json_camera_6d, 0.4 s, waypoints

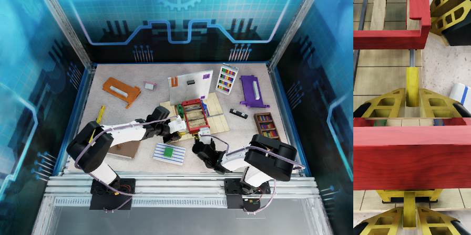R 117 101 978, -17 -49 86, 98 -19 9, 10. L 12 83 962, 68 23 69, 21 85 -48, 11. Camera 942, -2 -48 -88
{"right": {"position": [0.117, 0.101, 0.978], "rotation": [-0.122, -0.852, -0.509, 0.978, -0.191, 0.086], "gripper": 0.010}, "left": {"position": [0.012, 0.083, 0.962], "rotation": [0.701, -0.473, -0.533, 0.208, 0.851, -0.482], "gripper": 0.011}}

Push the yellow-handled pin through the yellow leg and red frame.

{"right": {"position": [0.117, 0.101, 0.978], "rotation": [-0.122, -0.852, -0.509, 0.978, -0.191, 0.087], "gripper": 0.000}, "left": {"position": [0.028, 0.078, 0.964], "rotation": [0.694, -0.482, -0.536, 0.216, 0.848, -0.484], "gripper": 0.000}}
